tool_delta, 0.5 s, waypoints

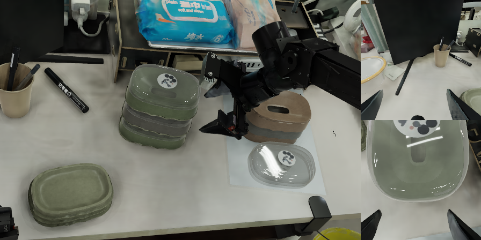R 201 670 579, -57 82 9, 14 -1 99, 87. L -195 629 319, -29 13 95, 96 4 29, 88. Camera 772, 17 76 62, 98 -21 0

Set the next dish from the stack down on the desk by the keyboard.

R526508522500500498501 L500500500
